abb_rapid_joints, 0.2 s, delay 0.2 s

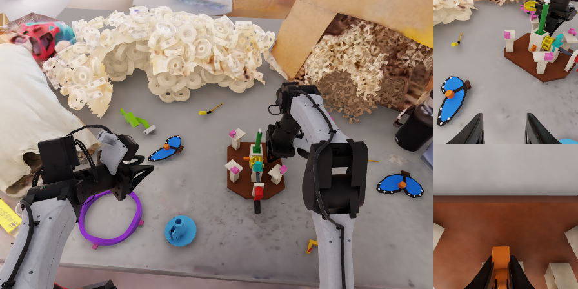R joints 10 143 130 -77 -12 93, 469 -105 41, -4 21 -98, -99 -14 1, 11. L joints 22 61 38 -22 53 38, 297 207 192, 70 -57 -42, -63 -77 0, 34. Camera -66 -12 752, 62 8 -78, 13 -99 0
T_ROB_R: MoveAbsJ [10.5,143.3,129.9,-76.5,-12.3,93.0], vmax, fine, tool0;
T_ROB_R: g_MoveTo 11.2;
T_ROB_L: MoveAbsJ [22.4,60.8,38.4,-22.0,53.1,38.1], vmax, fine, tool0;
T_ROB_L: g_MoveTo 34.2;

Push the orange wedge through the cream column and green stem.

T_ROB_R: MoveAbsJ [11.7,143.7,129.6,-75.3,-15.5,92.9], vmax, fine, tool0;
T_ROB_R: g_MoveTo 26.2;
T_ROB_L: g_MoveTo 34.5;
